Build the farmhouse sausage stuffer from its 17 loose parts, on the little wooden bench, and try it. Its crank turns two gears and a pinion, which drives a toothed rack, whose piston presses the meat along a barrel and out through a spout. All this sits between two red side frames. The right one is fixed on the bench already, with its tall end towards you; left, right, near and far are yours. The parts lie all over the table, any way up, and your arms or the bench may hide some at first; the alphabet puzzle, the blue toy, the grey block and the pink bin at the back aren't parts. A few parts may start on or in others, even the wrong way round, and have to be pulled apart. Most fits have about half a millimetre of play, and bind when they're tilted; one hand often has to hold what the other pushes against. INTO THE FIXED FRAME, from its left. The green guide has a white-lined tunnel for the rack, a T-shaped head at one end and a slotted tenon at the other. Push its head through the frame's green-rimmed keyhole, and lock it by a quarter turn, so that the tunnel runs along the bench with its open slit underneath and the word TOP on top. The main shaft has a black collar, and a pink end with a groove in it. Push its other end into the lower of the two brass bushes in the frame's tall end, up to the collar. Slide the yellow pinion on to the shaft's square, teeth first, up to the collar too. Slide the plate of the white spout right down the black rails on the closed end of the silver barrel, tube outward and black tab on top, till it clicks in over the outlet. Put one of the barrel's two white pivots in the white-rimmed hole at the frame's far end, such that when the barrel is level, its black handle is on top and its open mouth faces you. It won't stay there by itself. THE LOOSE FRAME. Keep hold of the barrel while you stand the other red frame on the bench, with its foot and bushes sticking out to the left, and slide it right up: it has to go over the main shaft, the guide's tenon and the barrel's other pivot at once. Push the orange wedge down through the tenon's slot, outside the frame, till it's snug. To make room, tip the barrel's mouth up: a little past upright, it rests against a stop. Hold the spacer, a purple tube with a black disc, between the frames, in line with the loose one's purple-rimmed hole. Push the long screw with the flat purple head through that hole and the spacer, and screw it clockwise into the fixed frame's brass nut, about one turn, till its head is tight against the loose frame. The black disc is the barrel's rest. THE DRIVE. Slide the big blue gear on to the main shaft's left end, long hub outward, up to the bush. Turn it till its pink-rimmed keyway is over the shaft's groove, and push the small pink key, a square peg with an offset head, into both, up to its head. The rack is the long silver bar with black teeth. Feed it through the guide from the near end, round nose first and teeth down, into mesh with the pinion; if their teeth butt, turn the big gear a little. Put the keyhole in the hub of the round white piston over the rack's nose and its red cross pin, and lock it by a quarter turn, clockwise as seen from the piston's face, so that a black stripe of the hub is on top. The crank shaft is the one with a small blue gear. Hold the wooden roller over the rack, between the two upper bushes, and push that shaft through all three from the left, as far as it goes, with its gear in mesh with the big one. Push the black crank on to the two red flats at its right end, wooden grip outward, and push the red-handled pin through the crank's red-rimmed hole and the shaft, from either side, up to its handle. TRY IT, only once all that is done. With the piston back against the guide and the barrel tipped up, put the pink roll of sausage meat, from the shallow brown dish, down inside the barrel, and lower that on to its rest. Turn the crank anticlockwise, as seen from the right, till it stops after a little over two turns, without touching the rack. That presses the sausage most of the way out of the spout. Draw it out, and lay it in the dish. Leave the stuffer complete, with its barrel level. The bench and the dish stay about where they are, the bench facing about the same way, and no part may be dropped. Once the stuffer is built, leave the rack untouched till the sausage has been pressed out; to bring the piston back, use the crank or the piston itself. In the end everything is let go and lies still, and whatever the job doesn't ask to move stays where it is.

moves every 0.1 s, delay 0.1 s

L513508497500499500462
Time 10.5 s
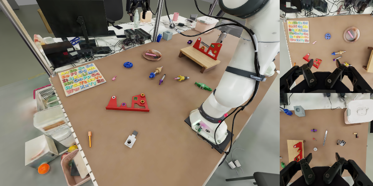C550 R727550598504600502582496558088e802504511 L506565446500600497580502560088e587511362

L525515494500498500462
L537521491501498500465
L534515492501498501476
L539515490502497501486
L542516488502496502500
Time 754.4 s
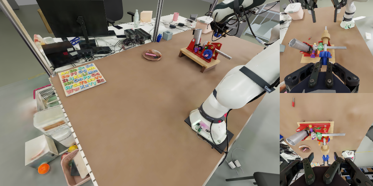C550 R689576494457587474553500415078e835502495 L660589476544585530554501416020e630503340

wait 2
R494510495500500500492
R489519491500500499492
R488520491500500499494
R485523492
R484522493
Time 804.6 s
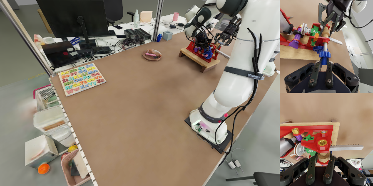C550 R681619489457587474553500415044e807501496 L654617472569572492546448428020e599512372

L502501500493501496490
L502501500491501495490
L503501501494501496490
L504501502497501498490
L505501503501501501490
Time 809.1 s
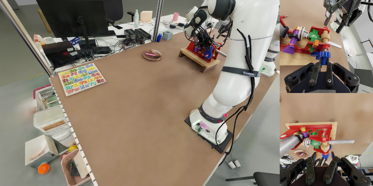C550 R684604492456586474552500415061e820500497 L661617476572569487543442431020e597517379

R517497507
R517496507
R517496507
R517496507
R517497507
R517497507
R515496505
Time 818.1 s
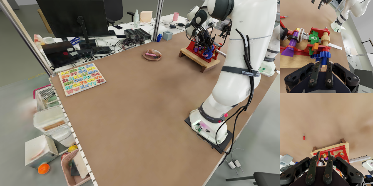C550 R714614533461591488523497403035e835502494 L664617477571569487544442432020e598517380

R529504524500506498500
R529504524500507498500
R530505525500507498500
R533507530499508498500
R528505523499506498500
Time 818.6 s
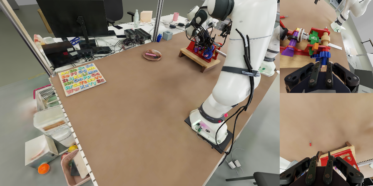C550 R723617545463593492513497401035e836502493 L664617477571569487544442432020e598517380

R528506524499506498500
R528507526500506497500
R531509531500507497500
R526508524500506497500
R526509526499506497500
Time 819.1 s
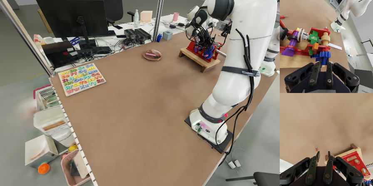C550 R732619557465593495503496400035e836502493 L664617477571569487544442432020e598517380

R526509528499506497500
R529510534499507496500
R523508528500505497500
R523508529500505497500
R524508531499506497500
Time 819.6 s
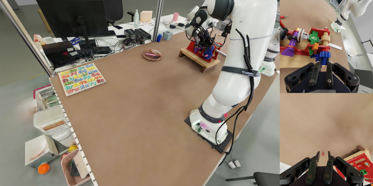C550 R741622567467595498493495400035e833502494 L664617477571569487544442432020e597517380

R527509537499507496500
R522508530500505497500
R523508530500504497500
R524509531499505497500
R527510537499506496500
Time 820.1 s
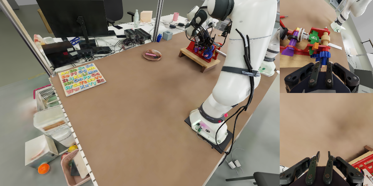C550 R749625579470596500483495402035e829501497 L663617477571569487544442432020e597517380

R522508529499504497500
R523508530499503496500
R524509531499504496500
R527509536499505496500
R522508528499503497500
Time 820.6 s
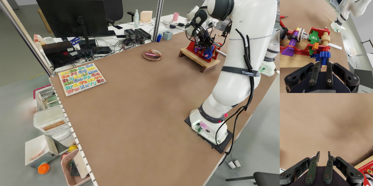C550 R758628591474597502473495404035e824501502 L663617477571569487544442432020e597517380

R522508529499504497500
R523509531498505497500
R525509535498506497500
R520508528498504498500
R519509529498505499500
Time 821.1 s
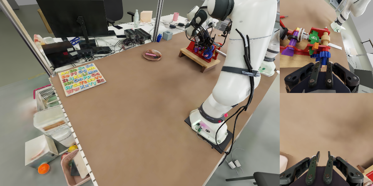C550 R768631603480598504464497407035e817502507 L663617477571569487544442432020e597517380

R519509531498505499500
R523510535497506499500
R518508528498504499500
R518509529498505499500
R519510531498505499500
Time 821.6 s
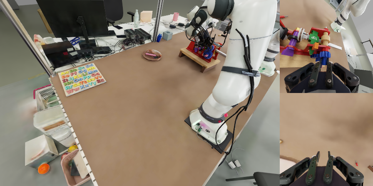C550 R776634613483598505456497410035e811503514 L663617477571569487544442432020e597517380

R522511535497506499500
R518509528497504499500
R518510530497505499500
R518510532498506499500
R521511536498507499500
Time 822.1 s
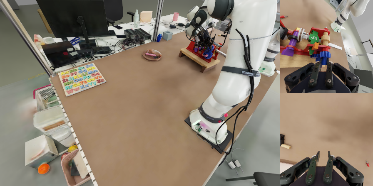C550 R785637625488599505447498415035e803508522 L663617477571569487544442432020e597517380

R517510529498505500500
R517511530497505500500
R518511532497505500500
R521511537497507499500
R516510530498505500500
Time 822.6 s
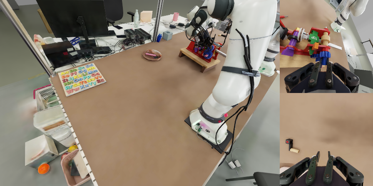C550 R793640637492600504439499421035e797513531 L663617477571569487544442432020e597517380

R517511531498506500500
R517512532497507500500
R520513537497508500500
R515511530497507500500
R516512532497508500500
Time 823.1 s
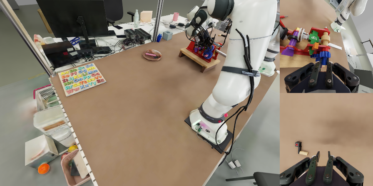C550 R802643649497600503433500426035e794521541 L663617477571569487544442432020e597517380

R516513533497509500500
R519513538497510501500
R515512531498507501500
R516513532497508501500
R516514534497508501500
